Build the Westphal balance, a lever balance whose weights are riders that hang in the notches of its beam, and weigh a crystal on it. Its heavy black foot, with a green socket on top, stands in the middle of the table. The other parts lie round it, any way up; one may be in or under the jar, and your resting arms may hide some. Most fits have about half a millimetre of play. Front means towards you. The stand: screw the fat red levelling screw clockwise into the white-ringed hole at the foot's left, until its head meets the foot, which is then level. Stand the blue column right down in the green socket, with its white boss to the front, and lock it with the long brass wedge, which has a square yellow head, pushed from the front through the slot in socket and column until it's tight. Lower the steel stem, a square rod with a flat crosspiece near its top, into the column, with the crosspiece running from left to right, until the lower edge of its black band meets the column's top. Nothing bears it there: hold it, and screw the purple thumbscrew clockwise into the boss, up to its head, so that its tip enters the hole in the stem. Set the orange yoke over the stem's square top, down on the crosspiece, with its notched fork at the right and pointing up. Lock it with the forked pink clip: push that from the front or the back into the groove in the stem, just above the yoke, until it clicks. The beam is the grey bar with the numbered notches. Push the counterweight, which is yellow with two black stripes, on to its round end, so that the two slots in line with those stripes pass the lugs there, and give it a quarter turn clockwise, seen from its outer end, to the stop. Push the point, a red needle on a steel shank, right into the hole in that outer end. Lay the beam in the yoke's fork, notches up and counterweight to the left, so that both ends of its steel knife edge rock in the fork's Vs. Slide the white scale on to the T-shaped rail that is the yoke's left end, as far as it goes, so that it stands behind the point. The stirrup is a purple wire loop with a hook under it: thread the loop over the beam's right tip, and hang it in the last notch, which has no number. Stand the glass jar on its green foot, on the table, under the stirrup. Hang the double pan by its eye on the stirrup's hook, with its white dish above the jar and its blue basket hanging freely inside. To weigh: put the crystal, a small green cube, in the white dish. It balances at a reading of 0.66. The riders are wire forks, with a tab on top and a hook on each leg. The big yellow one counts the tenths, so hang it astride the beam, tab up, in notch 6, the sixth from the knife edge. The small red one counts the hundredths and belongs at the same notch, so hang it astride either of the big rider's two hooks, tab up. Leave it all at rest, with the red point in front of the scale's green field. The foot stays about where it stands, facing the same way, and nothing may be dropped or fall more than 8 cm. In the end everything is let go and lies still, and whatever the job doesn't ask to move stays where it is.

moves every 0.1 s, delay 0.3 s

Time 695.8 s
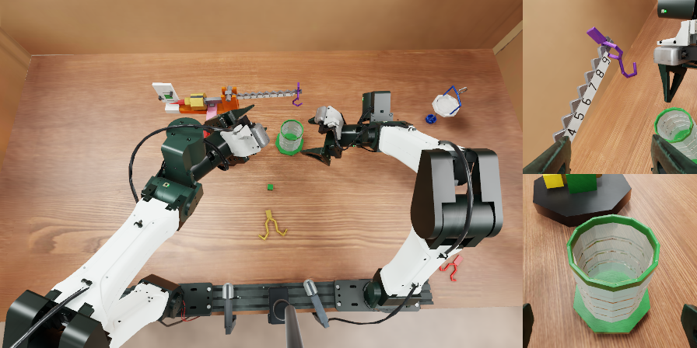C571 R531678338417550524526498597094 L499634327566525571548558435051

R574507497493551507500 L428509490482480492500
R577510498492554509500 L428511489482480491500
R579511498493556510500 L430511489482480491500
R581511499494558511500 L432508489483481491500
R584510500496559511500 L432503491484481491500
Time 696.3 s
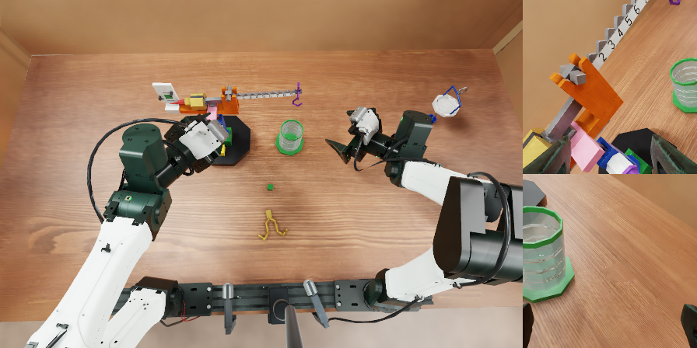C571 R554671341436539566566484573094 L474638324548538579566543439051

R587509500498560511500 L432495495488481492500
R590508498500561510500 L431495496488481493500
R593509495501562510500 L431500496486482493500
R594514493501562510500 L429501496486482494500
R595512492503562509500 L428501497487483495500
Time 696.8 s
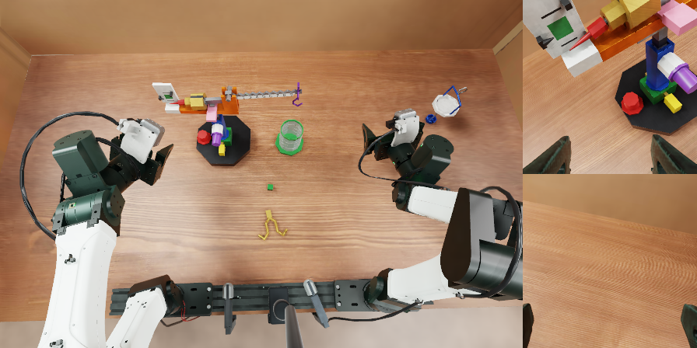C571 R583668345487530595598490516094 L442645319527558577588518456051

R581508503504549505500 L436501497489485497500
R566510509503535503500 L444501498490487498500
R542513504501522502500 L466498499495493500500
R523515497499514502500 L481496501498497502500
R511514493498509502500 L493496501
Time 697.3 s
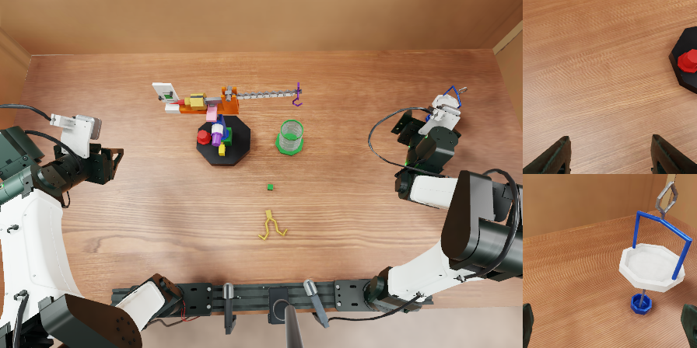C571 R613668349544527585589499454094 L413649315513574566598500480051

R508512494498507501500 L495496502
R507513495497506501500 L495497502
R506513495497505501500 L495497502
R506513495497505501500 L496496502
R505513495497505501500 L496496502
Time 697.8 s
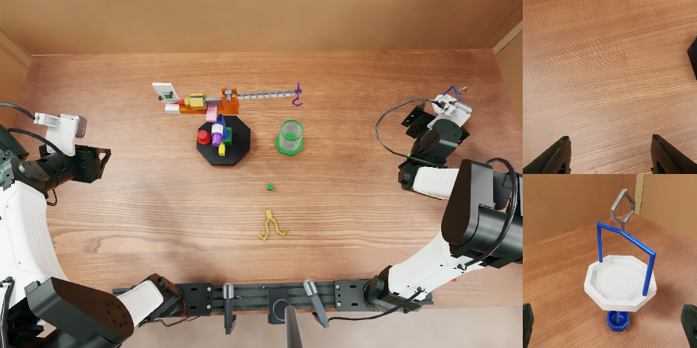C571 R619668350553526581583501445094 L408649315510576564599499485051

R506513495497505501500 L496496502
R506513495498505501500 L496496502
R506513495498505501500 L496496501
R506513495497505501500 L496497501
R506513495497505501500 L497498501
R506513495498505501500 L497498501
R505512495498505501500 L497499501
R506513495497505501500 L497499500
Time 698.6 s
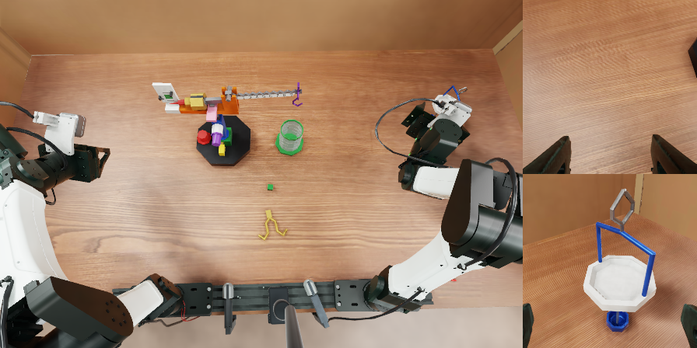C571 R619668350553526580583500445094 L407649315510576564599500485051

R506513495498505501500 L497499500
R505513495498505501500 L497499501
R505513495497505501500 L497499501
R506513495497505501500 L497499500
R506513495498505501500 L497499500
R506512495498505501500 L497499500
R505513495497505501500 L497499501
R505513495498505501500 L497499501
R506512495498505501500 L497498501
R506513495497505501500 L497498500
R505513495498505501500 L497498500
R506513495498505501500 L498498500
R506513495497505501500 L498498500
R505513495497505501500 L498499500
R506512495498505501500 L498498501
R504508497498503501500 L498498501
R502504499499502500500 L498498501
R501504499 L498498500
R502504498 L498499500
R502504498 L498499500
R502504498
R502504498
R502504498
R502504498
R502504498
R502504498
R501504498
R501504498
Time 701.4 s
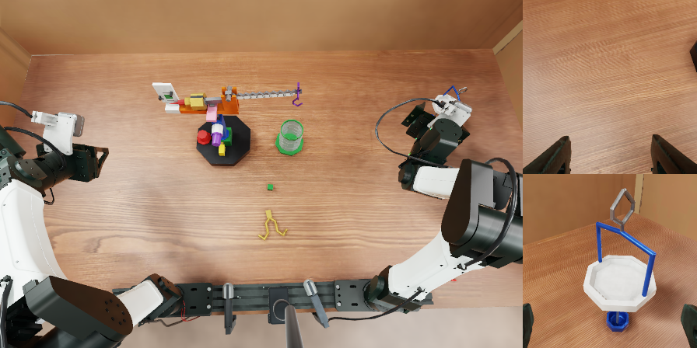C571 R619668350554526580583500444094 L407648315510576564599500485051

R501504498
R501504499
R501504499
R501504499
R501504499
R501504499
R501504499
R500504499
R500503500
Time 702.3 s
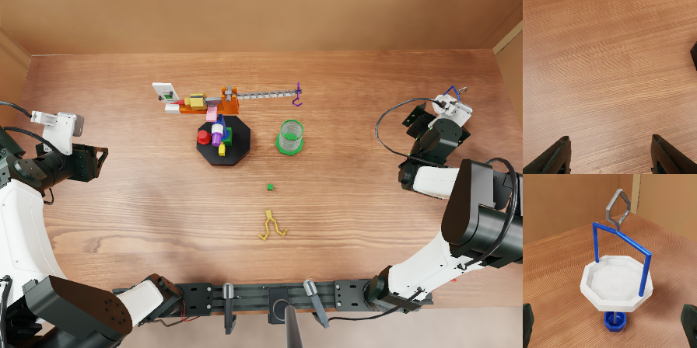C571 R620668350555526580582500443094 L407648315510576564599500485051

R500502500
R500502500
R500502500
R499502500
R499502500
hold
R501504499
R502506498499501501500
R502507497499502501500
R503506497
R502506497
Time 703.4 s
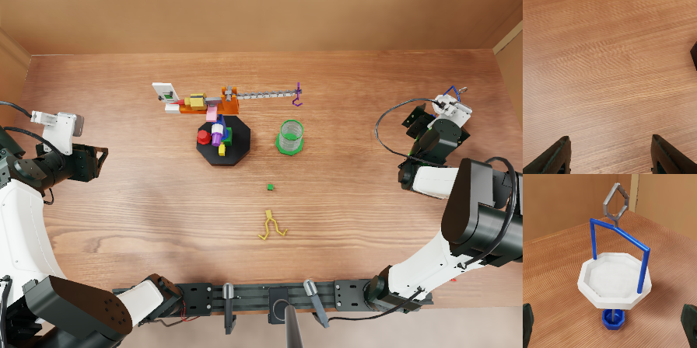C571 R620670350555527579582500443094 L407648315510576564599500485051

R501504498
R501502498
R501501498
R501501498
R501501498
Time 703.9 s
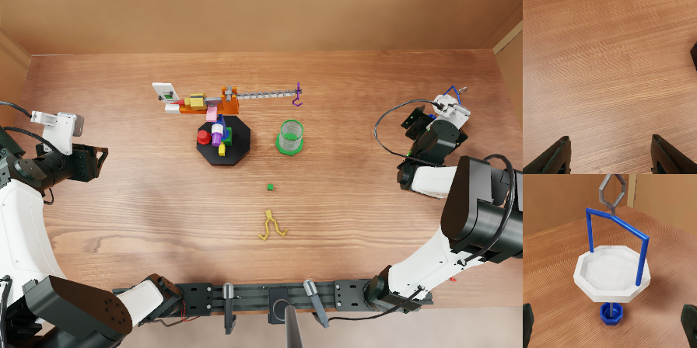C571 R620671349556528578581500442094 L407648315510576564599500485051

R501501498
R501501498
R501501498
R501502498
R501502498
R500502498
R500502498
R501502498
R500502498
R501502498
R501502498
R500502498
R500502498
R501502498
R501502498
R500502498
R500502498
R500502498
R500502498
R506504506499502500500
R512506513499504500500
R512504513500503500500
R513501514
R513500513501502499500
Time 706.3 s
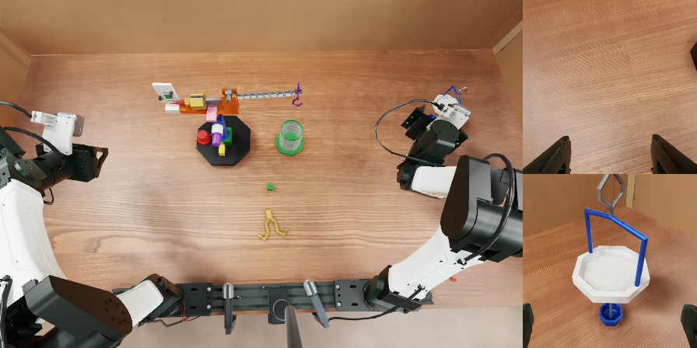C571 R621672350557528578581500441094 L407648315510576564599500485051

R510500512
R508502511
R509500511
R509500511
R507499507
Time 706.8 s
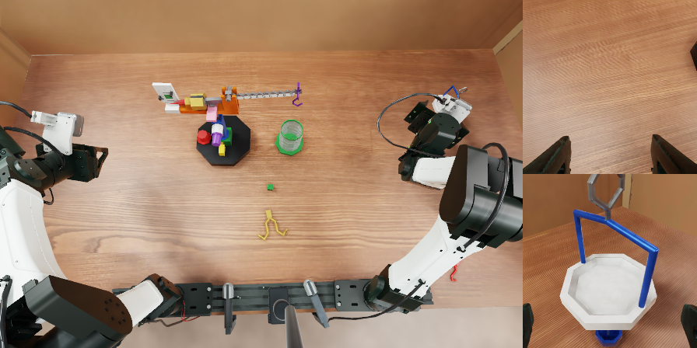C571 R625674355559527576579500439094 L407648315510576564599500485051

R505500507
R506501508
R506501510
R506501510
R504500508
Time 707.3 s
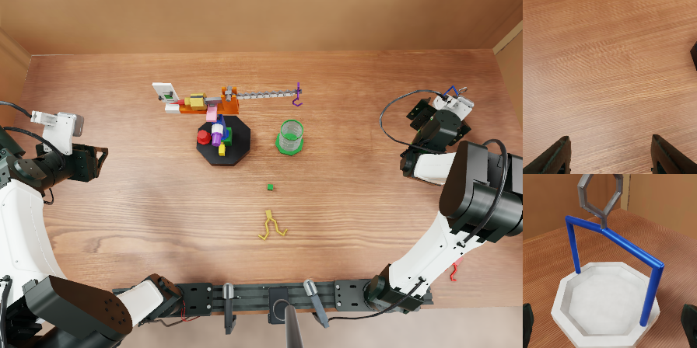C571 R627674357560526576578500438094 L407648315510576564599500485051

R502499506
R501499505
R501500504
R500499503
R500500503
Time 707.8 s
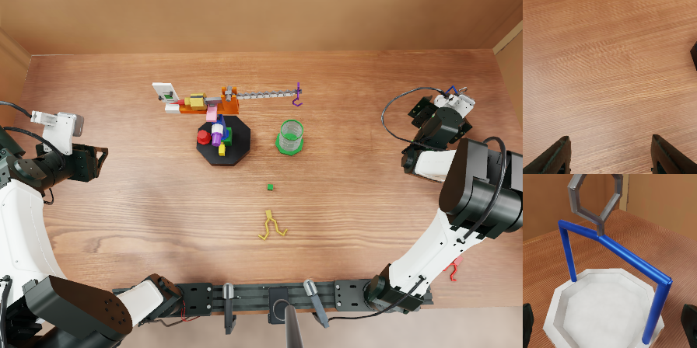C571 R629675359560526575578500437094 L407648315510576564599500485051

R500500503
R500500503
R500499503
R500499503
R500499502
R500500502
R500500502
R500500502
R500499502
R499499502
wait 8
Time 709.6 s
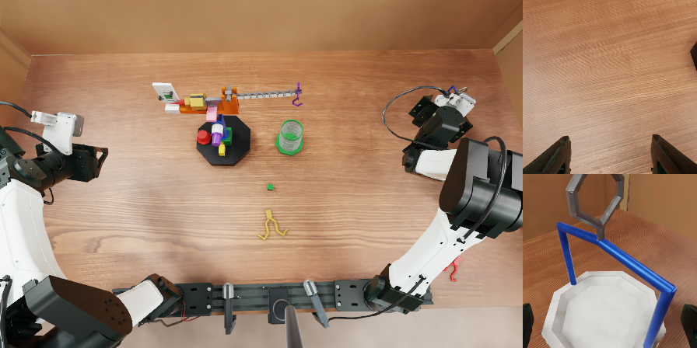C571 R629675359560527575578500438094 L407648315510576564599500485051

R500500500500500500460
R500500500500500500460
R500500500500500500479
R500500500500500500488
R500500500500500500488
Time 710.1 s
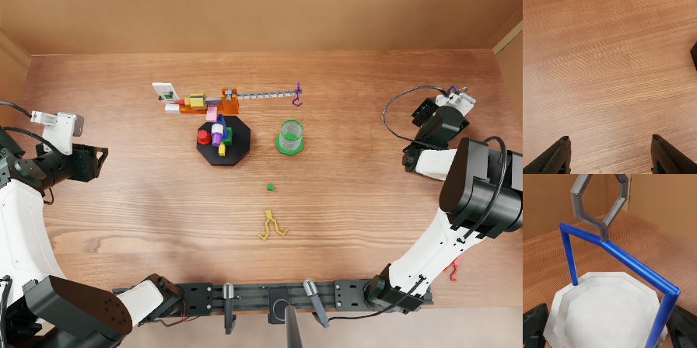C571 R629675360560527576579500438070 L407648315510576564599500485051

R500500500500500500488
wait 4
R500487500 L514499507503505503500
R499474499 L527498513506510505500
R481467492502493499490 L548498518510516508500
R463460485506486498490 L565499516511520510500
R444463478508478497490 L573498511512522510500
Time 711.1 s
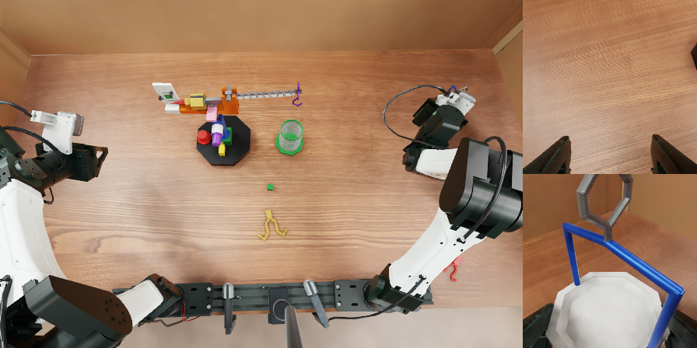C571 R629675360559528575579499438066 L407648317509575566599502483051

R432469477509473497490 L571498507513521510500
R422477478508470497490 L570500500513520510500
R418481477507468497490 L569501495514520509500
R418480476508468496490 L569500489514520508500
R419479474508468496490 L567500485515519507500
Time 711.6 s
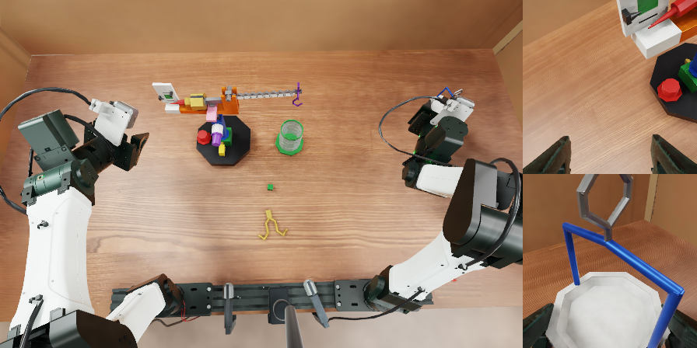C571 R616666352545523586589501454066 L434644326522562575588521457051

R419480473508468496490 L566500479515519506500
R420481471508468497490 L564501475515519505500
R421481470508468497490 L564502478516518503500
R421482469508469497490 L564503483516518502500
R421482468508469497490 L562511498512515501500
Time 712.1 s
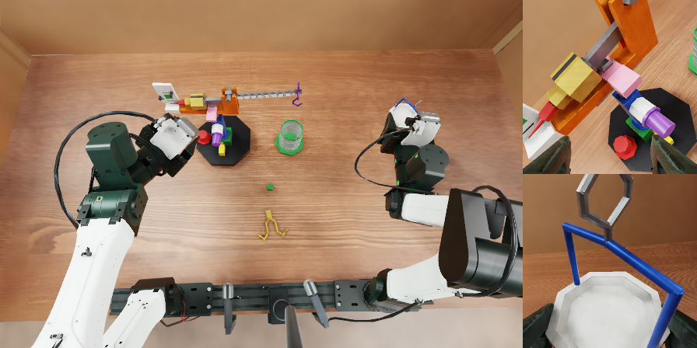C571 R588661343509514599600500490066 L464640323542545579568541440051

R422483466508469497490 L559518512509512501500
R424483465508469497490 L549528516504508501500
R425483464509470497490 L540527513502505501500
R426484463509470497490 L523515507
R427485462508470497490 L510506503
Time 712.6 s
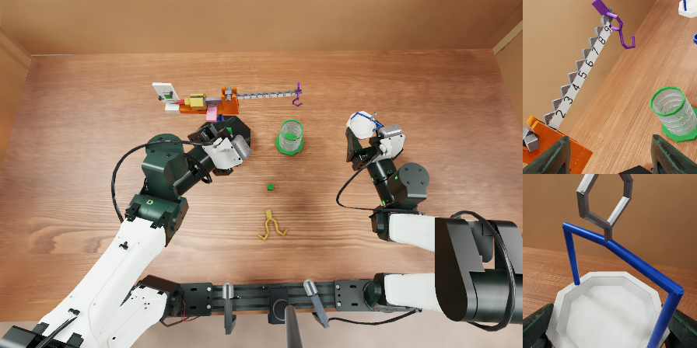C571 R558655333471506595595497529066 L493638322564525573551557435051

R437487465507474497490 L502498502502498500500
R446486468507478498490 L501496502503498500500
R468489478506486499490 L501496501
R483490486505492500490 L501497501
R493491492504496500490 L501498501
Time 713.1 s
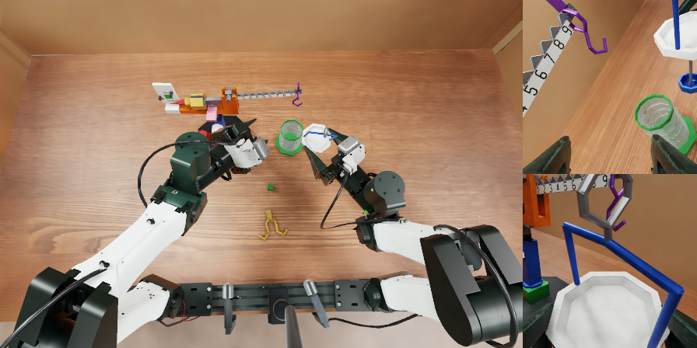C571 R530651322437501578578490562066 L500644325567526570548557433051

R494491493504497501490 L501498501
R495491493504498501490 L501498501
R495491494503498501490 L501498501
R495492494503498501490 L501498501
R495492494503498501490
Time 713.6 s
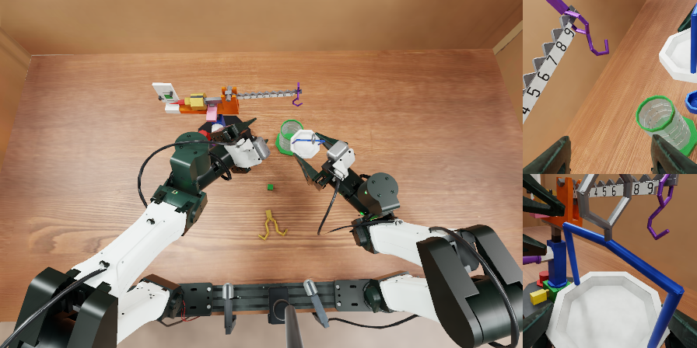C571 R526651319432500573572488568066 L500644325567525570548557433051

R495492494503498501490
R495492494503498501490
R495492494503498501490
R495492494503498501490
R495492494503498501490
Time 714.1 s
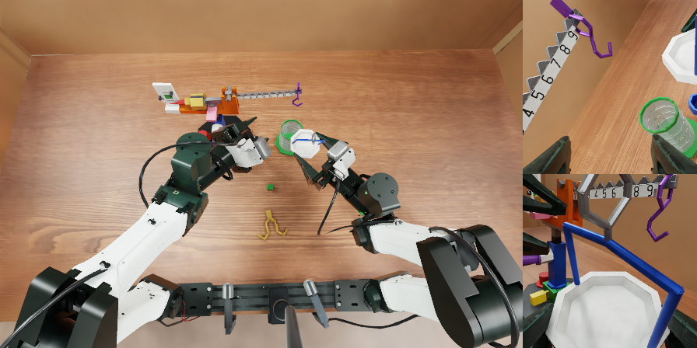C571 R526650319432500573572488568066 L501643325566524571548559435051

R497493495503499501490
R498495496
R500498497
R500500497
R501500498
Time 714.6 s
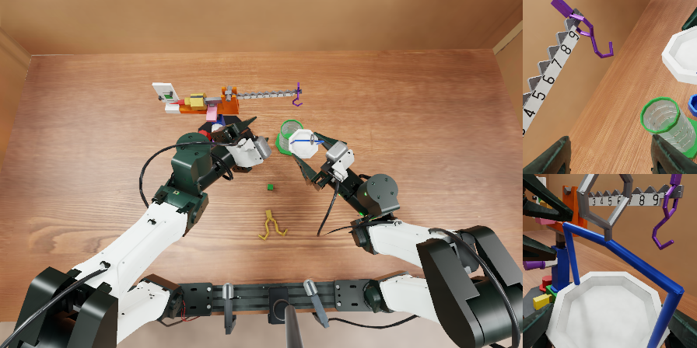C571 R524649318430498572571487569066 L501643325566524571549559435051

R501500498
R501500498
R501500498
R501500498
R501500498
R501500498
R501500498
R501499502
R500499507
R500499511
R500498516
R500499519
R499501518
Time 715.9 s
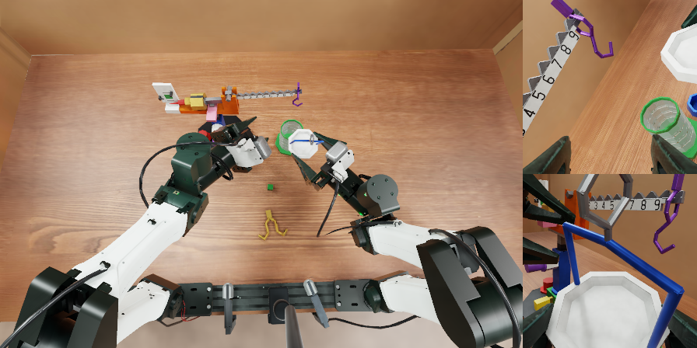C571 R524648318430497572571486569066 L501643325566524571549559435051

R500502519
R501503519
R502504520497501499490
R504503520497502499490
R504502520
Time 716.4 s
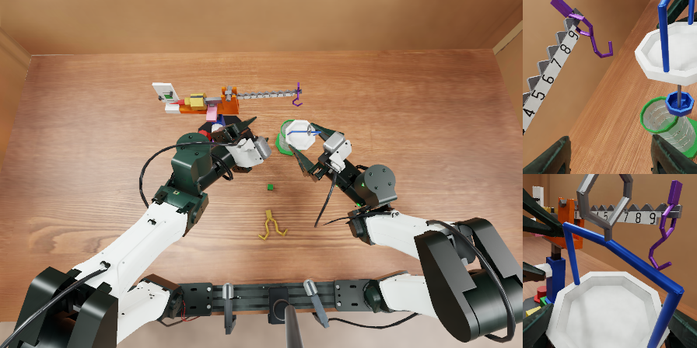C571 R522646323429495571571486569066 L501643325566524571549559435051

R504502521
R504505520
R504507519
R504510515
R504512513
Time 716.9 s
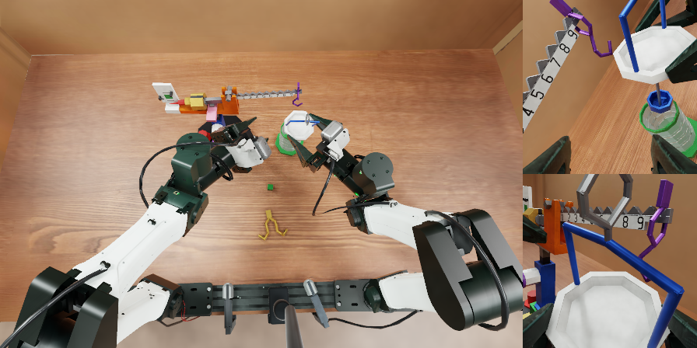C571 R522645328430496571571486569066 L500643325566524571549559435051

R504512510
R505510510
R505510510
R505509510
R505507509
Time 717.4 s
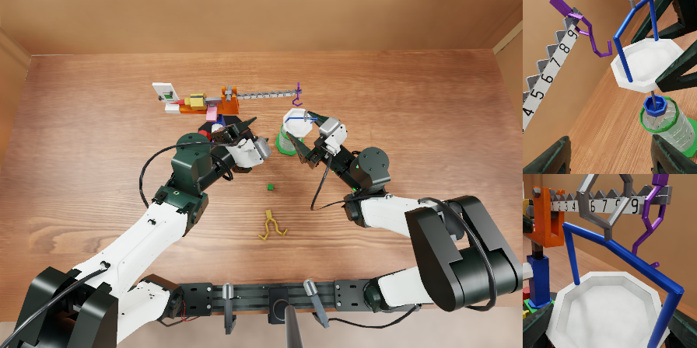C571 R521648331430498571571487569066 L501643325566524571549559435051

R505504509
R505502508
R505503508
R505503508
R505503508
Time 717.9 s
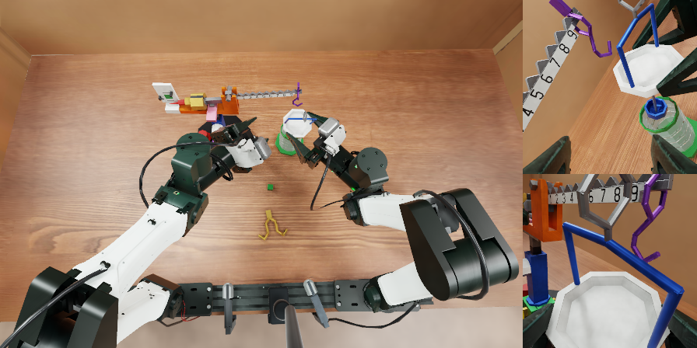C571 R521650332430498571571487569066 L501643325566524571548559435051

R505503508
R505503508
R505503508
R504503505
R503502504
R503502504
R503502504
R503503504
R503503504
R502502504
R502501503
R502501503
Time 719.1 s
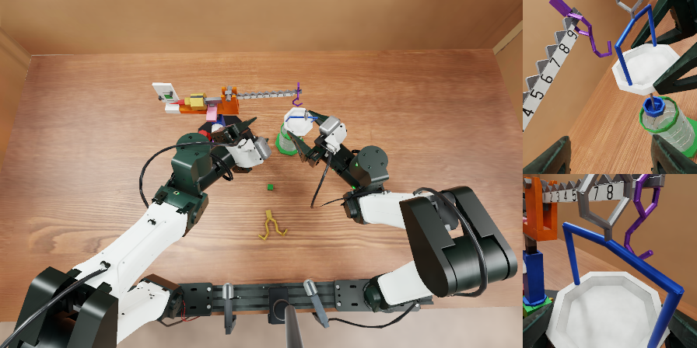C571 R522650333430498572571487569066 L501643325566524571548559435051

R502501503
R501501503
R501501503
R502501503
R502501503
R501501503
R501501503
R502501503
R502501502
R501502502
R502502502
R502502502
R502502502
R501502502
R501502502
R501501502
R501501502
R501501502
R501501502
R501501502
R501501502
R501500502
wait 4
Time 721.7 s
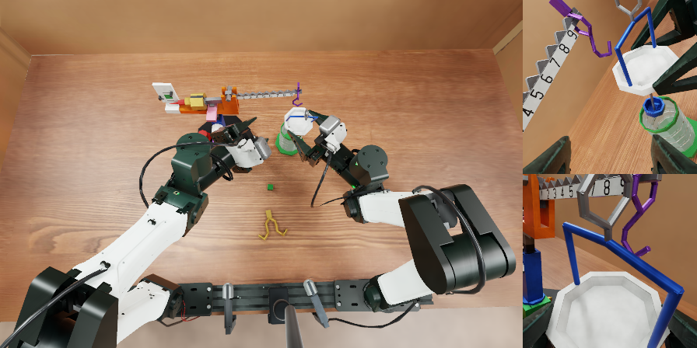C571 R522650333430498572571487569066 L501643325566524571548559435051

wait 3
R501504502
R501508503498501500490
R501511504496501500490
R501510503496500500490
R501509504495500501490
R501511504495500501490
R500510502495500501490
R500510502495500501490
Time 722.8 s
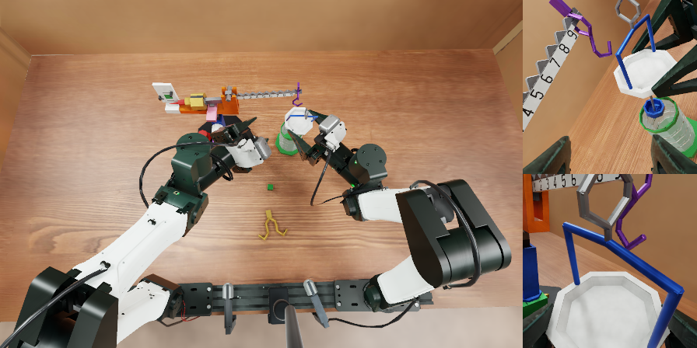C571 R523653335431500572572488568066 L501643325566524571548559435051

R500510502495500501490
R500510502495500501490
R500508501495500501490
R500505500496500501490
R500503500497500501490
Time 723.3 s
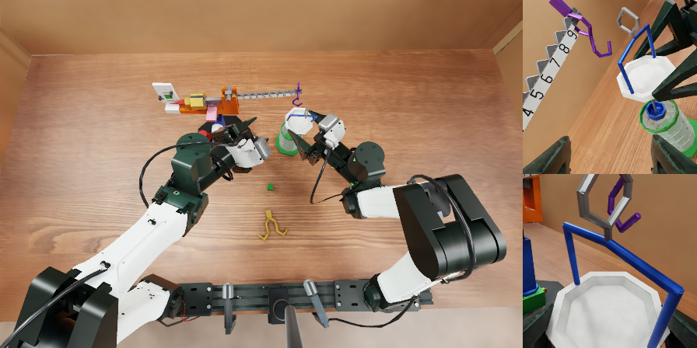C571 R523655336431502573572490568066 L501643325566524571548559435051

R500502500
hold
R500502500
hold
hold
